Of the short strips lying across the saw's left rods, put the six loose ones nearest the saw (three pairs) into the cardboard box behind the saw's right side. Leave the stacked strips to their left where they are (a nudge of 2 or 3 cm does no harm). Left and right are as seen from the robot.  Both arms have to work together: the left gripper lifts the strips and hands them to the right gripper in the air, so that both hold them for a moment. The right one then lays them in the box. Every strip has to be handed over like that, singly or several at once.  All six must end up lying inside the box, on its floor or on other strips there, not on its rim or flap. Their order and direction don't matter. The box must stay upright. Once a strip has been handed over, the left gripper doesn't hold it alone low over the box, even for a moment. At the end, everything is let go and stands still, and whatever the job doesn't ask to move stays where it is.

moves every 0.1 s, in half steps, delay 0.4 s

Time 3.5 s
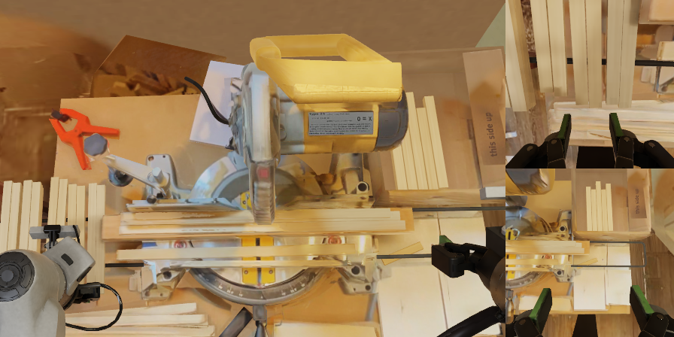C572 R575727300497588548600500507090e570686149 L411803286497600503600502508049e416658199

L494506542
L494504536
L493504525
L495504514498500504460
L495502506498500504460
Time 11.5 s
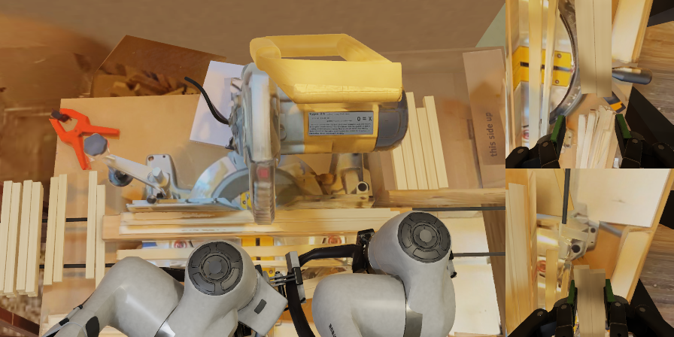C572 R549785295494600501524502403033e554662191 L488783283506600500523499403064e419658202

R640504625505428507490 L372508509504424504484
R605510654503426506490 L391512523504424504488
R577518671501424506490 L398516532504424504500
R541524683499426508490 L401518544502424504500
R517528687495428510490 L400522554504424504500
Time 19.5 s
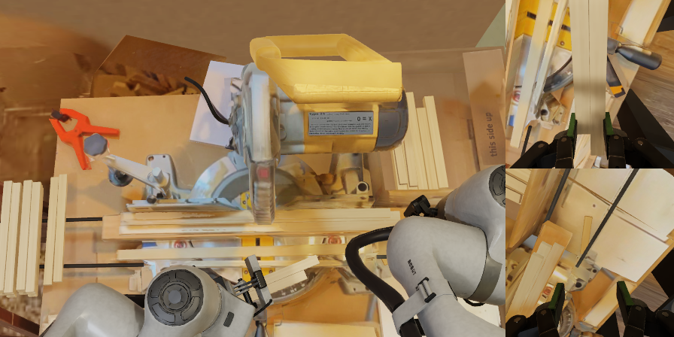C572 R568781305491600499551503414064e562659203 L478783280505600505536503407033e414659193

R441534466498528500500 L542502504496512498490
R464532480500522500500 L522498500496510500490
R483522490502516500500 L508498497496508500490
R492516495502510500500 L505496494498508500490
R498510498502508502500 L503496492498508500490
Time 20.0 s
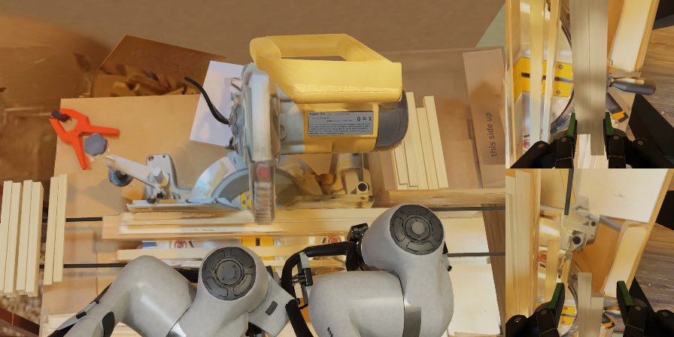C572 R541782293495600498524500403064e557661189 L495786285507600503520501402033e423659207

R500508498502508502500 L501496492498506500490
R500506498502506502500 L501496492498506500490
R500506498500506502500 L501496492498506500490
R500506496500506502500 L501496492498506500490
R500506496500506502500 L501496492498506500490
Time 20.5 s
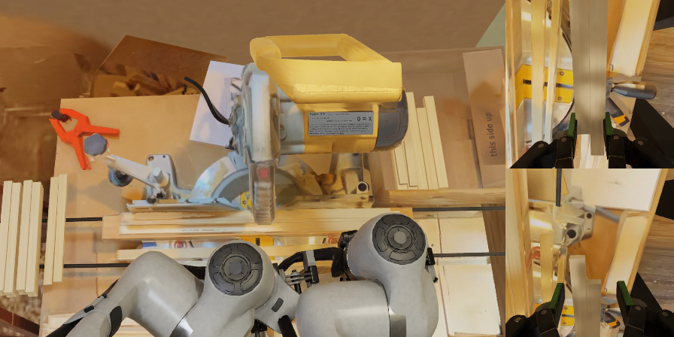C572 R538785291495600499519500402064e556661190 L496786286507600502519501402033e424659209

R500506498500506502500 L501496492498506500490
R500506498502506502500 L501496492
R500506498502506502500 L499496494
R500506498502506500500 L496496496
R500506496500506500500 L496496496
R500506496500506500500 L496496496
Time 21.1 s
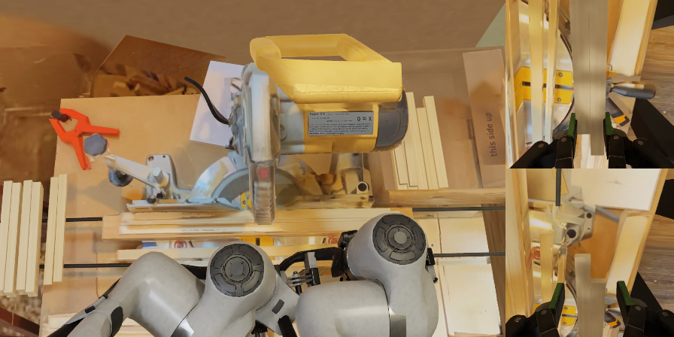C572 R538785291495600499518500402064e556661190 L497786285507600502517501401033e424659209

R500506496500506500500 L496496496
R500506496 L498496496
R500506496 L498496496
R500506498 L500496496
R500504498 L500496496
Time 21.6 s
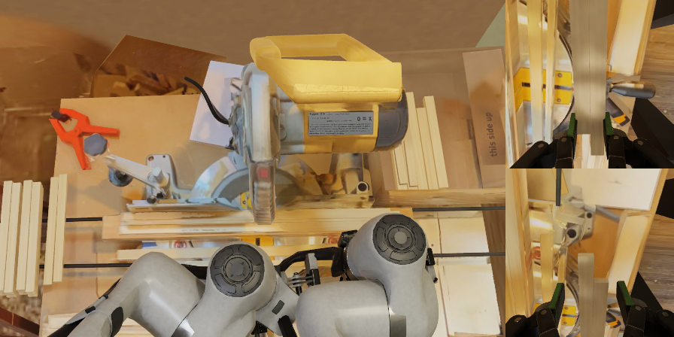C572 R538785292495600499518500402064e556661190 L497786285507600502516501401033e424659209

L500496496
L500496498
L500496498
L500496498
L500496498
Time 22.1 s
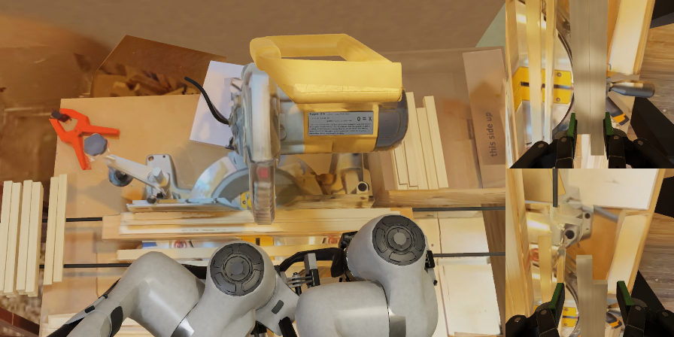C572 R538786291495600498516499401064e556661190 L497786285507600502516501401033e424659209

L498496498
R500500496502500502460 L498496498
R503500492502502500460
R503500492500500500460
R505496494500500500460
R504494498502500500460
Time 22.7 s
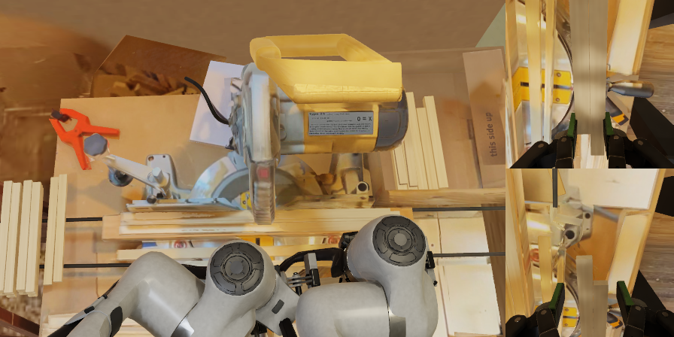C572 R538786291495600499515500401063e556661190 L497786285507600501516500401033e424659209

R502494500502500500466
R502494500502500500466
R502494502502500500466
R502494502
R502494502
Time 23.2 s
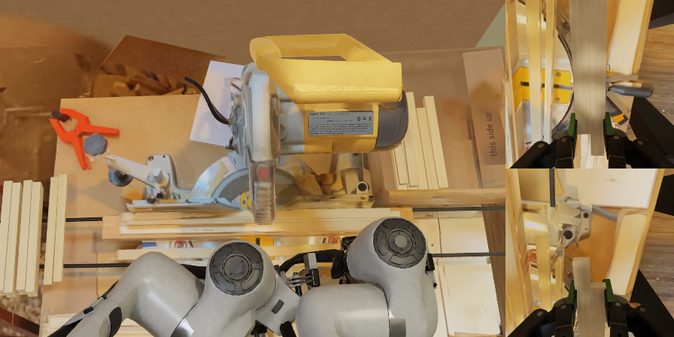C572 R538787290495600499515499401033e556661190 L497785285507600501516500401033e424659209

R502494502 L500500498500500500521
R502494502 L500500498500500500521
R522494504502498500490 L488492497500500500521
R542494506500494500490 L474486495500500500514
R590494519500482500490 L439486484500484502515
R638494530502468500490 L404488472500468504512
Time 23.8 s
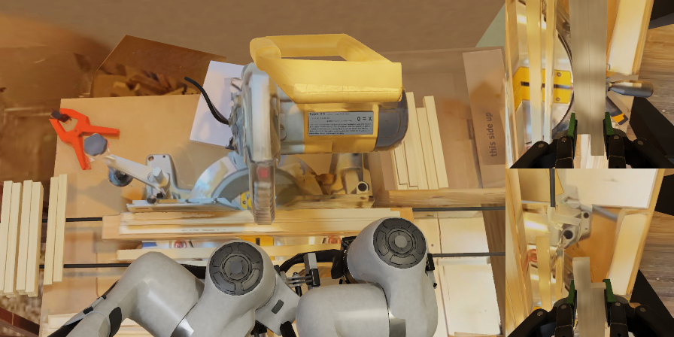C572 R538786291495600499515500401033e556661190 L497785285508600501516500401036e423659208

R672492546502452500490 L367490460500450504512
R685492557502442500490 L342490451499438506500
R684494569502436502490 L325492460501432506500
R679496581500432502490 L318494469501430506500
R662502607500430502490 L326498488503428506500
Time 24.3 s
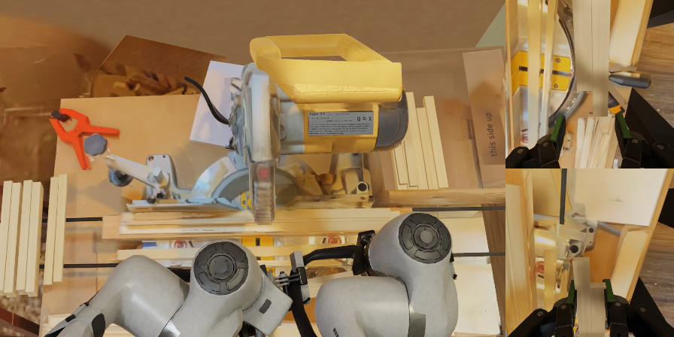C572 R549785294494600500522502403033e557661191 L489783283507600500523499403064e420659203

R647508630498428500490 L337500503505426507500
R616516657496424502490 L343504522507426509477
R592522677496422502490 L343508536505426509477
R565528690494424501490 L340512548505426509481
R544532694490426501490 L337516557505426509492
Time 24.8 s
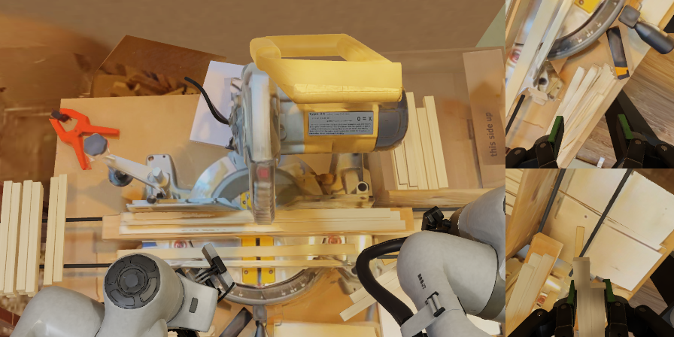C572 R579781306493600504556507417033e563659203 L460783278504600499559497420066e410659186

R524534696490430501490 L341518562505426511500
R510534696490434501490 L344522568505426511500
R502534695490436501490 L360528568503428510500
R500534695490438501490 L374532569501428508500
R502534689490442501490 L393546565501446508500
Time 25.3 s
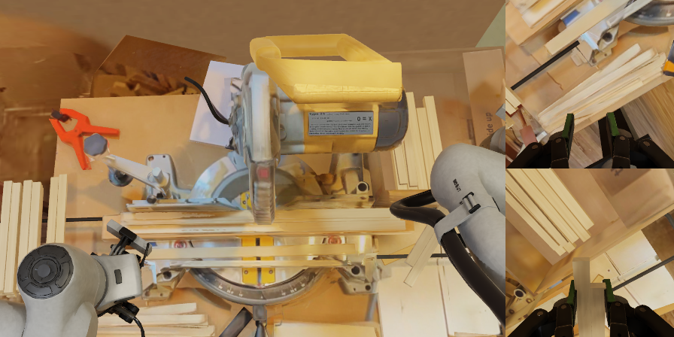C572 R591781337491600504585510449033e571662232 L431783284503600501589498454043e411661181

R505534682492444499490 L405556560501462508500
R512536658492452499490 L430566551501474508500
R514536638492456497490 L449572541499480506500
R519534605492466497490 L466562533499486506500
R522530579492474497490 L477550530501490506500
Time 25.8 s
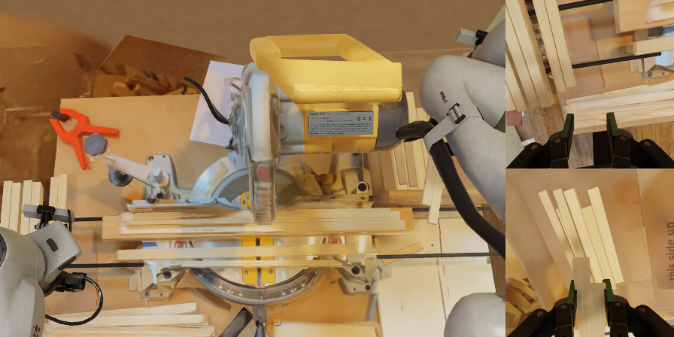C572 R586782372488599500598511481033e575676260 L408787291500600503600500493043e414659189

R527528547492482497490 L481532528501492506500
R530524525492486495490 L483520524503494506500
R529522509494490495490 L483512524503496506500
R528520499494492495490 L484508522503496506500
R527520493492492495490 L486508521503496506500
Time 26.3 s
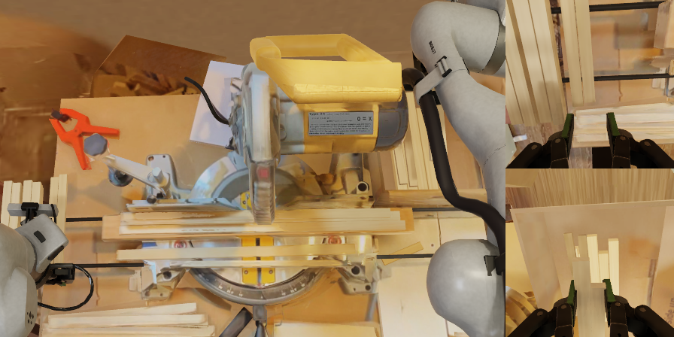C572 R583784393487599497599513501033e577693277 L401796294499600501600501502043e413658201

R525520491492492495490 L486508521503496506500
R525522491492492495490 L486508519503496506500
R525522491492492495490 L486508519503498506500
R525522491492492495490 L486508519503498506500
R525522491492492495490 L486508519503498506500
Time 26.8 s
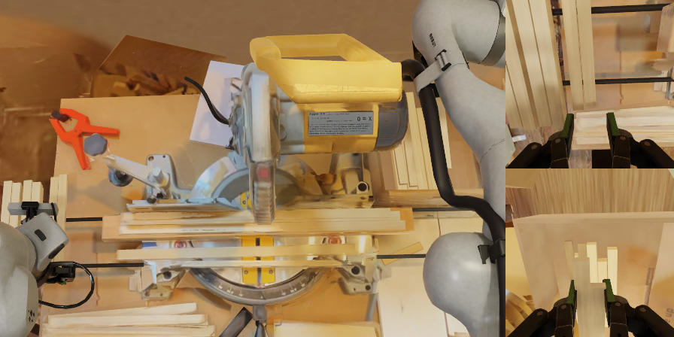C572 R583785396487599498599513503033e577698280 L401797295499600501600501503043e413658203

R527522491492494495490 L486508519503496506500
R527524491492494495490 L486508519504496504500
R523522492494494495490 L488508517
R523518494494494497490 L490508515
R521514494496496498490 L493508513
R521512494496496498490 L493508513
R521512492496496498490 L493508513
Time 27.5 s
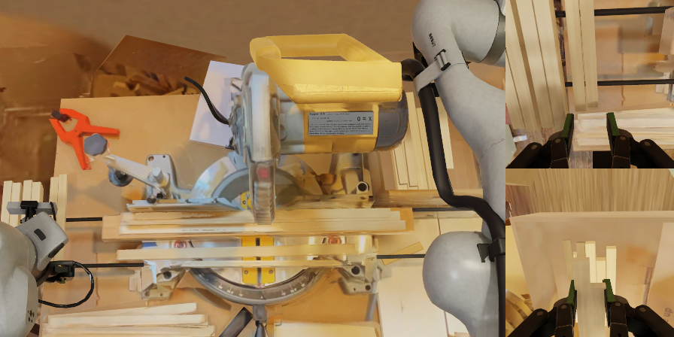C572 R584785396488599496599512504033e577699280 L400797295498600502600502503043e413658203

R521512492496496498490 L493508513
R521512492496496498490 L493508513
R521512492496496498490 L493506513
R521512492496496498490 L493506511
R519512494 L495504508
R512508497 L497502506
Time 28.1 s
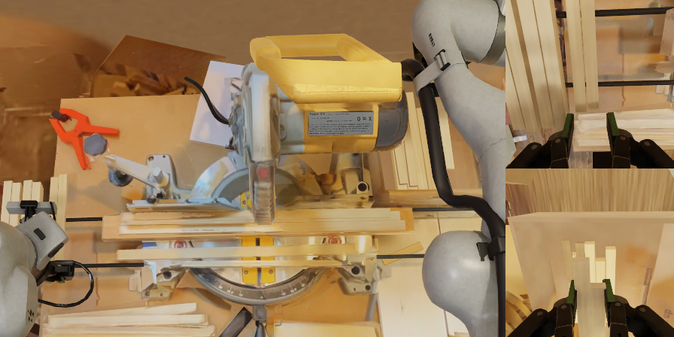C572 R584786396488599496599512504033e578699281 L400797296498600502600502503043e413658204

R506504501 L498502504
R500502500 L498502504
L498502504
L498502504
L500512504
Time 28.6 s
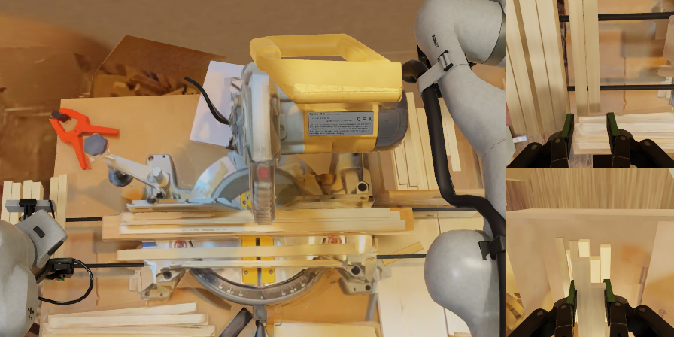C572 R587787395489599494599511505033e578700281 L400798297498600502600502504043e413658206

L501522506
R496526500 L502536504
R494550501 L502546502
R492582501 L502550500
R490606503 L500550498
R489610505 L500542498
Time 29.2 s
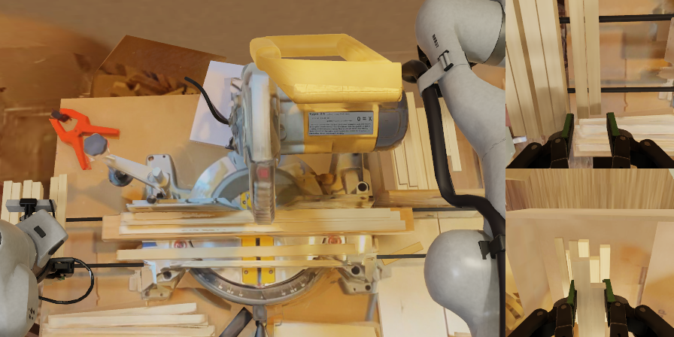C572 R587788395489599494599511506033e578701281 L399799297497600503600502504043e412658207

R489606505 L498532498
R493580505 L498520498500500502460
R495556506 L498510500500500502460
R497532506 L500504500500500502460
R498516504 L500500500500500500466
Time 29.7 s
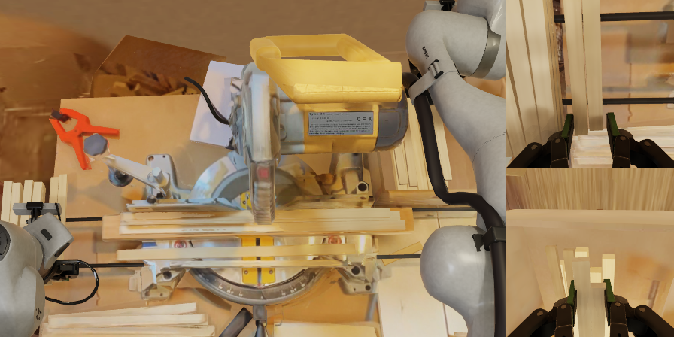C572 R585805394489599492599512506033e578706284 L399808298497600503600503504043e412659215

R500506504504500498514 L500500500500500500466
R500502504504500498512 L500500500500500500466
R500502504504500498512 L503484492
R500502504504502498507 L506466485
R500478504 L509434475500502500490
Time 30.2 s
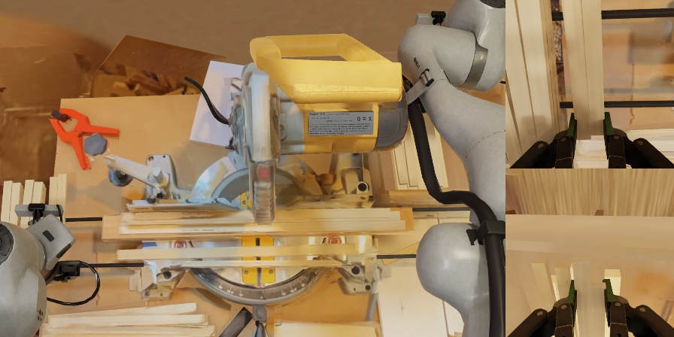C572 R585812394489599492599512506033e578710286 L399809298497600502600503504033e411660217

R500454502 L512402465
R506400483 L544376440500510498490
R512352463 L579362418500516496490
R518348407498514498500 L617370400501522494490
R523362356496528498500 L642382390501526492490
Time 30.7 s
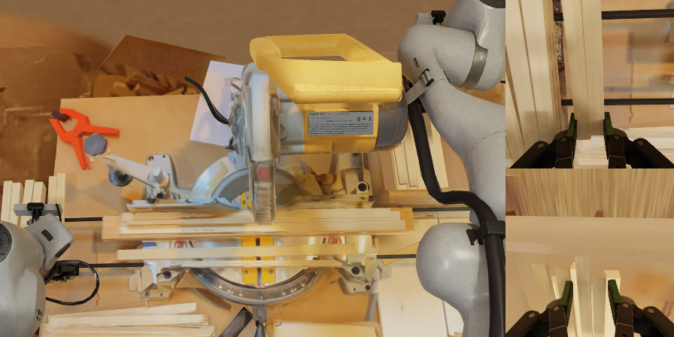C572 R585812395489599493599512506045e578709285 L399806297497600502600503504033e412659213

R524410307494546499500 L645414401503542492490
R519448277496556502500 L640442414505556492490
R515476260498564502500 L640470428505566492490
R509500240496566502500 L641490438503572492490
R499518224494568503500 L642500446501576494490
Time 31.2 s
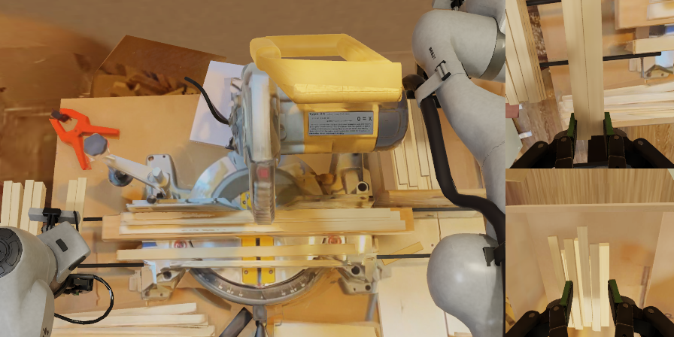C572 R588790390490599496600510502045e578694276 L414785288498600501600502493033e414660186

R491524220494570503500 L641504454500578496490
R476516230496576504500 L638508466501578494490
R466498251502580502500 L635510480501578494490
R439480276504580500500 L639514496499578494490
R419472292504580498500 L648518511499578494490
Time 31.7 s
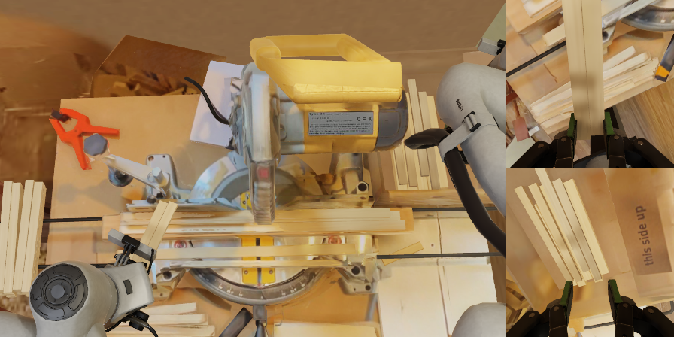C572 R594782358491600499595508469045e575670251 L440780278500600504589502455033e409663173

R384472321502578496519 L648522527497578494490
R357474344503578494519 L643526537494578495490
R334478372501576492516 L631528540494570495490
R326482391501574494507 L620526541494564497490
R333490406501570494500 L613522534494548497490
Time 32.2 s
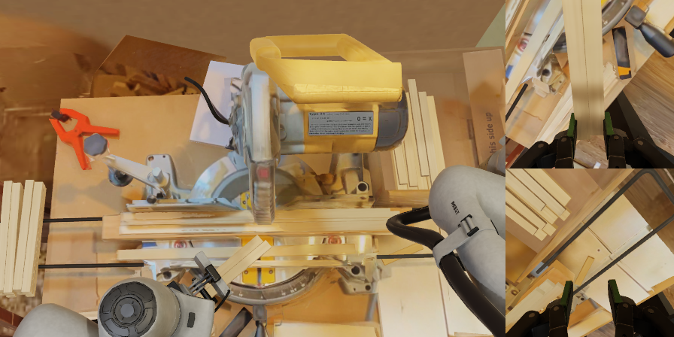C572 R587783318490599497572505431046e569659220 L464781276504600506559503419033e407661181

R346496416498568496500 L610516528494534497490
R377514431498556498500 L593510518496522498490
R401528447500544500500 L573506512496516498490
R435532463500532500500 L548502505496512498490
R458532480502526502500 L526500501498510498490
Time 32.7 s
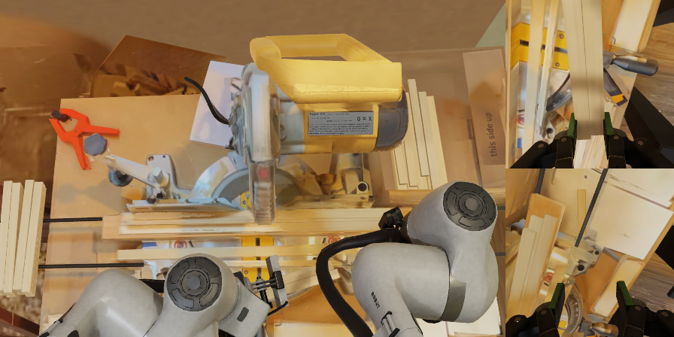C572 R556780299494600498539501408064e560660196 L484784282506600503525502403033e417658200

R479522490504520502500 L514498497498508498490
R488514497504516502500 L511498493498506498490
R492508499504514502500 L509498493498506498490
R494506499502512502500 L509498493498506498490
R494506497502512502500 L509498493498506498490
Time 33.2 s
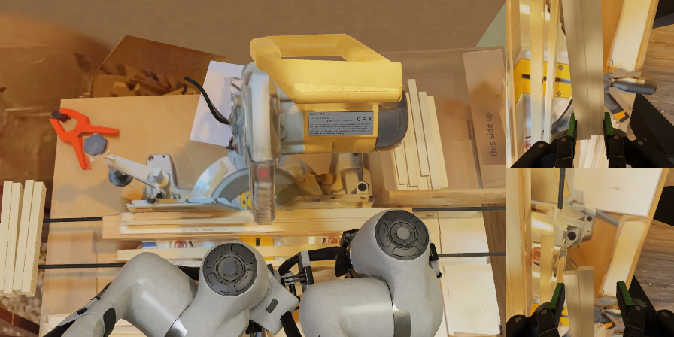C572 R539784291496600498522499402064e557661190 L494786285507600502519501402033e423659208

R494506497502510502500 L509498493498506498490
R494504499502510502500 L509498493498506498490
R494504499504510502500 L509498493
R494504499504510502500 L507498495
R494504499504510502500 L504498496
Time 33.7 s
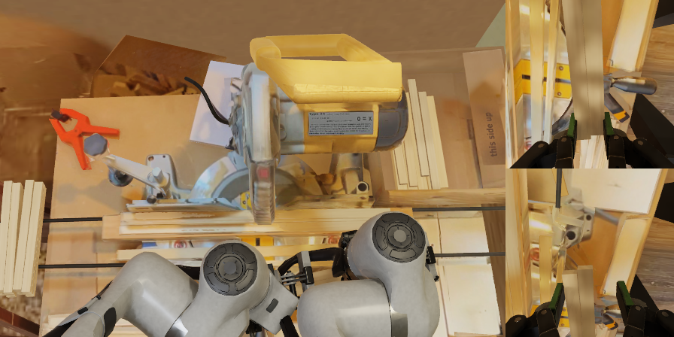C572 R539785291496600498520499402064e557661190 L494786285507600502518501402033e423659208

R494504497502510502500
R494504497502510502500
R496504498502508502500
R496504498502508502500
R498504498502508502500
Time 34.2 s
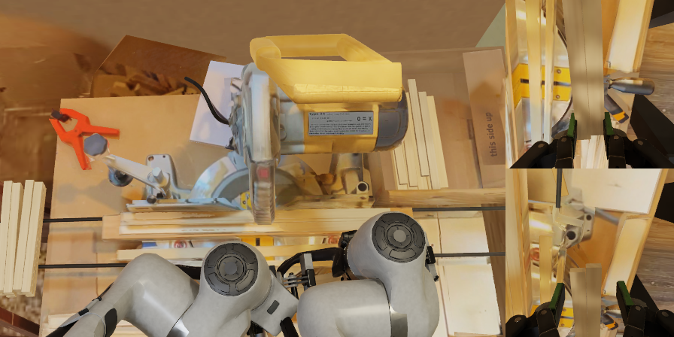C572 R539785291496600498520499402064e557661190 L495785285508600501516500401033e423659208

R498504498502508502500
R498504498502508502500
R498504498502506502500
R498502498502506502500
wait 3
R499500510
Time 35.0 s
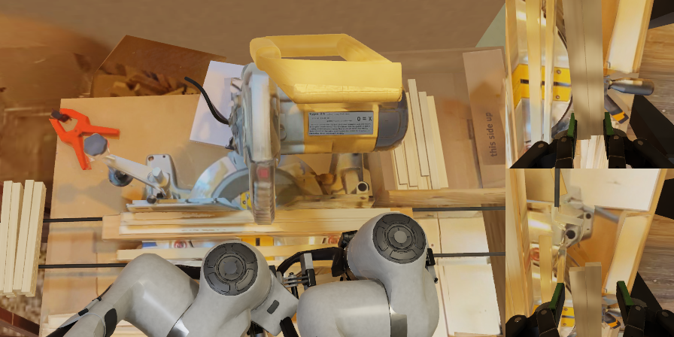C572 R538786291495600498518499402064e557661190 L495785284508600501516500401033e423659208

R498500518
R498500516502500500460
R499502514500500500460
R499500510500500500460
R499500510498500500460
R499498508498500500460
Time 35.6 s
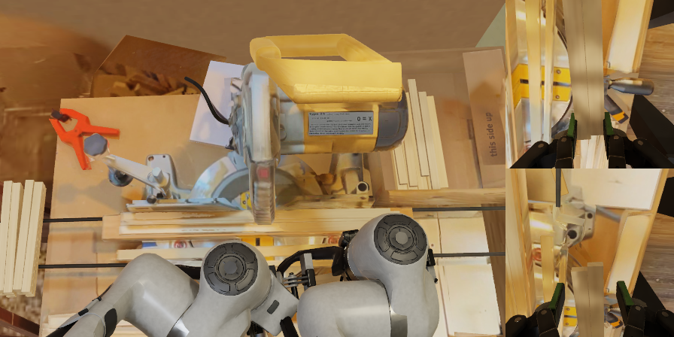C572 R538786292495600499517500401063e557661191 L495785284508600501516500401033e423659208

R499498506498500500466
R500498502498500500466
R500498500498500500466
hold
hold
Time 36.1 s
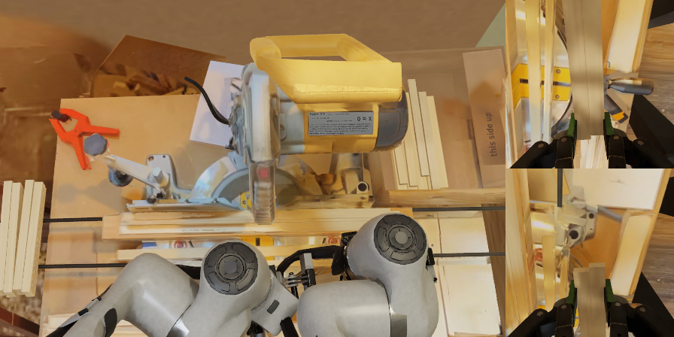C572 R538786293495600500516501401033e557661191 L495785284508600501516500401033e423659208

L500500498500500500521
L500498498500500500521
R518498504498498500490 L488492497500500500521
R538498506498496500490 L476484496500500500514
R586496519500484500490 L443474486500492502519
R632496530502472500490 L410466477500484504515
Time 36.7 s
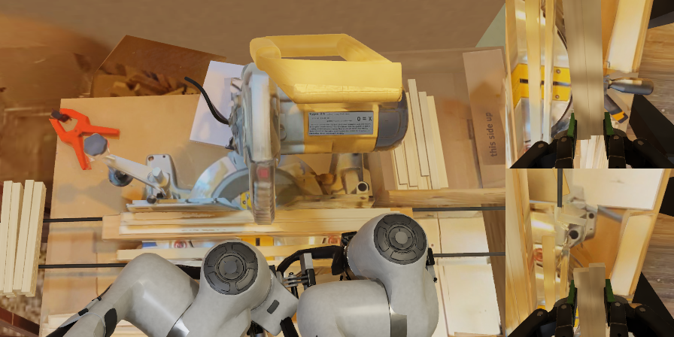C572 R538786293495600500516501401033e557661191 L495785284508600501516500401036e423659208

R666494543504456502490 L383462466501478506512
R680494551504444504490 L366460456501472506500
R680494563506436505490 L374464455503472506500
R675494575506434505490 L388468458506474505500
R658498601506430503490 L413478467506480505500
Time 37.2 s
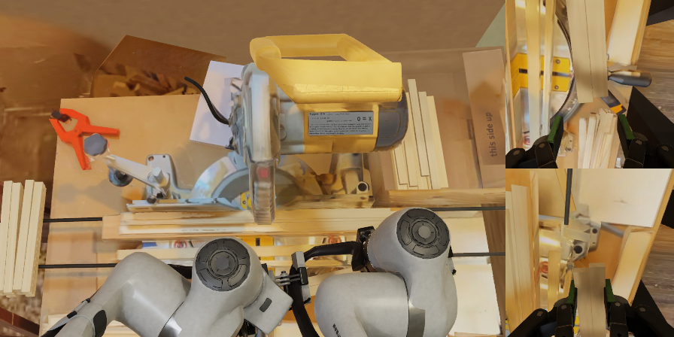C572 R549785295495600500523502403033e558661193 L490783284506600499518498402068e420659205

R644502626506428503490 L430486475506484505500
R609510652506424503490 L452494483506488505500
R585516670504422504490 L465498490506490505500
R551522684500424504490 L472502495506492505500
R526524692497426506490 L476502498506492505500
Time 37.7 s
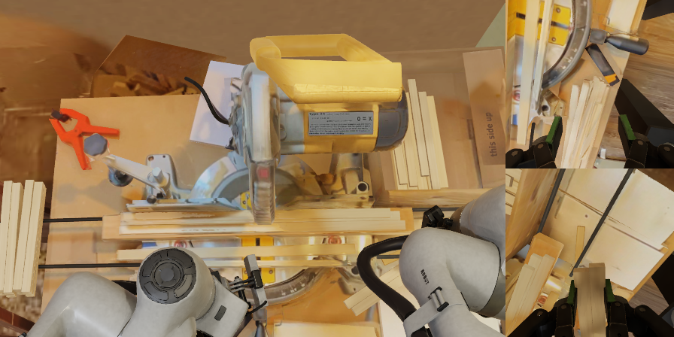C572 R579782307491600503555508417033e564659204 L473777278505600498530497405069e410659191

R500524697497430508490 L478502500506492505500
R485524698497434508490 L478502500506494505500
R477524697497438508490 L478502500506494505500
R474524696497440508490 L478502500506494505500
R476524689497444508490 L478502500506494505500
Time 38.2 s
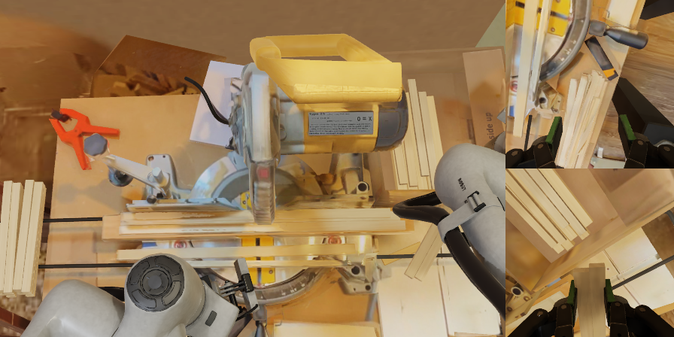C572 R591782336488599503585512449033e571662232 L471776276505600499532497405069e408659187

R479524683497446508490 L478502500506494505500
R487522660497452506490 L478502500506494505500
R493522640498458504490 L482502500504494502500
R503520607498466500490 L488500499
R510518579498472498490 L494500499
